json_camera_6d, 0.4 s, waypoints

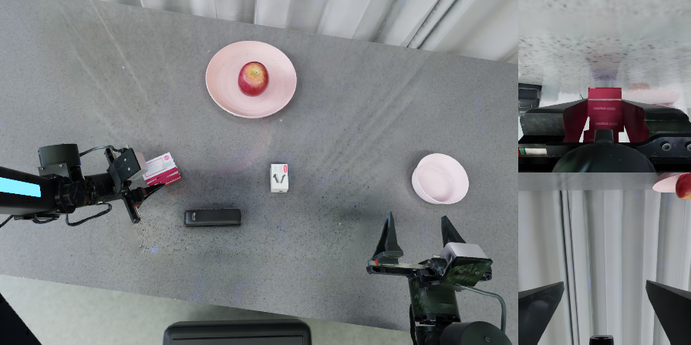R 247 77 503, 6 -88 46, -99 -9 -6, 85. L -225 13 707, 69 -15 70, -46 -85 27, 36. Camera 715, 6 -33 -94
{"right": {"position": [0.247, 0.077, 0.503], "rotation": [-0.096, 0.457, 0.884, -0.994, -0.095, -0.059], "gripper": 0.085}, "left": {"position": [-0.225, 0.013, 0.707], "rotation": [-0.555, 0.507, 0.659, -0.457, -0.848, 0.267], "gripper": 0.036}}

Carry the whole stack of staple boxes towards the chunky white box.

{"right": {"position": [0.247, 0.077, 0.503], "rotation": [-0.096, 0.457, 0.884, -0.994, -0.095, -0.059], "gripper": 0.085}, "left": {"position": [-0.164, -0.012, 0.722], "rotation": [-0.606, 0.387, 0.695, -0.222, -0.921, 0.320], "gripper": 0.032}}
